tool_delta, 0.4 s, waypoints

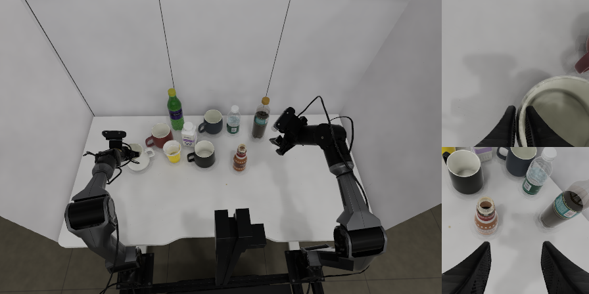R 204 717 501, -42 75 51, 60 -20 78, 42. L -369 918 549, -12 79 60, 99 9 7, 8. Camera 1010, 2 85 53, 100 -2 0

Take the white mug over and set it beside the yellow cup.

R500500500499500501500 L492502507499498499492
